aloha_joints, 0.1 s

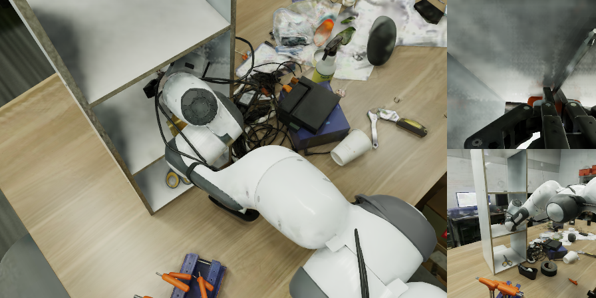R joints 12 58 -19 -67 -3 172 18, 937 -17 329, 75 -17 -64, 16 98 -7, 8. Camera 361 236 1115, 35 -28 -89, -63 -78 -1
[0.201, 1.013, -0.331, -1.161, -0.048, 3.003, 0.321, 0.09]

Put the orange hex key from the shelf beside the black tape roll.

[0.203, 1.009, -0.332, -1.166, -0.048, 3.004, 0.322, 0.00]
